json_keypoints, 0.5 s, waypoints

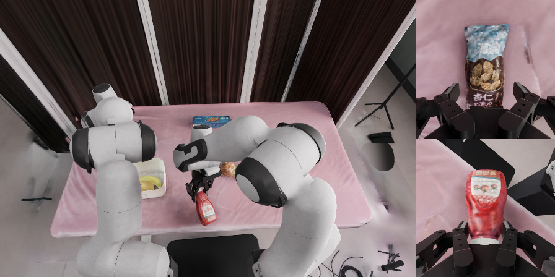R 285 40 75, -51 8 -86, -47 81 35, 48. L 635 418 84, 0 1 -100, -62 -78 -1, 85. Camera -124 1 1102, 57 -1 -82, -5 -100 -2
{"right": {"points": [346.1, 30.8, 177.8, 301.4, 12.9, 62.8, 269.4, 67.8, 86.7]}, "left": {"points": [635.3, 416.7, 204.4, 602.5, 376.5, 84.1, 667.7, 458.8, 84.7]}}

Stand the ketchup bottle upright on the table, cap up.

{"right": {"points": [328.9, 18.8, 208.7, 288.4, 32.9, 95.7, 269.2, 49.0, 108.1]}, "left": {"points": [635.1, 416.8, 204.4, 602.3, 376.3, 84.2, 667.6, 458.6, 84.6]}}
